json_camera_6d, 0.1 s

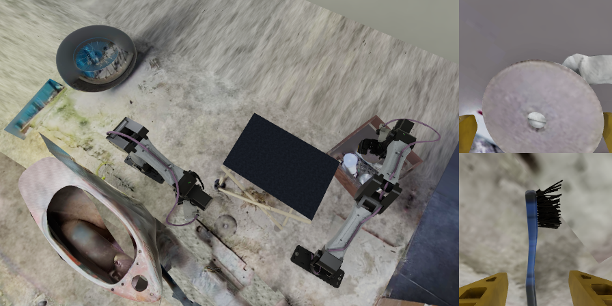R -159 184 1242, -3 34 94, -98 17 -10, 46. L 622 0 1310, 2 18 98, 97 24 -6, 94. Camera 1259, 0 -35 -93
{"right": {"position": [-0.159, 0.184, 1.242], "rotation": [0.196, 0.924, -0.328, -0.980, 0.173, -0.099], "gripper": 0.046}, "left": {"position": [0.622, 0.000, 1.310], "rotation": [0.243, -0.956, 0.167, 0.970, 0.236, -0.060], "gripper": 0.094}}

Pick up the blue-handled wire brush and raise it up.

{"right": {"position": [-0.156, 0.192, 1.250], "rotation": [0.188, 0.923, -0.336, -0.982, 0.168, -0.089], "gripper": 0.046}, "left": {"position": [0.623, -0.003, 1.306], "rotation": [0.245, -0.956, 0.162, 0.969, 0.238, -0.062], "gripper": 0.094}}
